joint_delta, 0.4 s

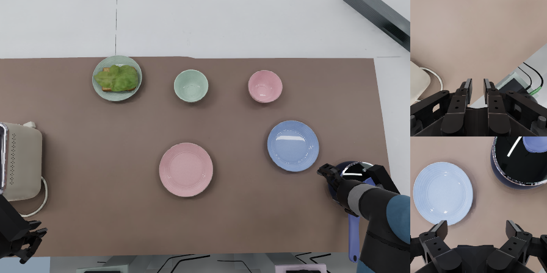R joints -194 -108 114 -108 -90 45, 424 -377 192, 19 -4 -98, -84 -52 -15, 85. L joints -204 -117 117 -89 -91 18, 322 405 300, -3 -1 -100, -67 -74 3, 18. Camera 444 3 869, 18 -1 -98, 0 -100 1

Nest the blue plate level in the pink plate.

R563550624254501689500
